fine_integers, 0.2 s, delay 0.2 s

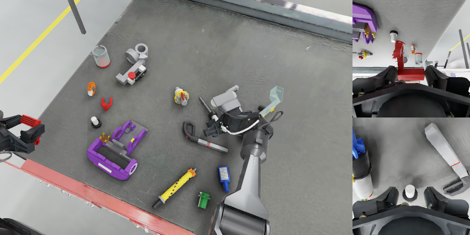R 553 -188 35, 40 44 -80, -72 69 2, 42. L 285 276 179, 82 -3 -57, 3 100 -1, 49. Camera 131 -195 760, 46 17 -87, 35 -94 0
55277,-18803,3491,-9901,23387,3478,4227,28492,27563,17898,316,21792,-254,4936

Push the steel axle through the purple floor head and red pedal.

56144,-18204,2805,-9820,23308,3375,4358,28485,27572,17899,316,21794,-254,800
